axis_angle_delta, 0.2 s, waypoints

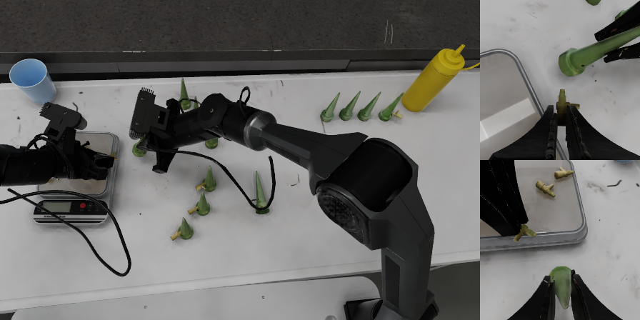R 359 112 85, 20 68 -70, 98 -18 11, 13. L 325 187 76, 37 -53 -76, -52 -80 31, 7. Camera 2 5 718, 44 -11 -89, -8 -99 9

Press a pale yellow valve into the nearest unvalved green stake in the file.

right position: 1.3 0.3 1.5; rotation: 0.33 -0.77 -0.54 3.1; gripper: 0.0
left position: 0.2 -1.5 0.2; rotation: -0.90 0.12 -0.42 4.6; gripper: 0.0
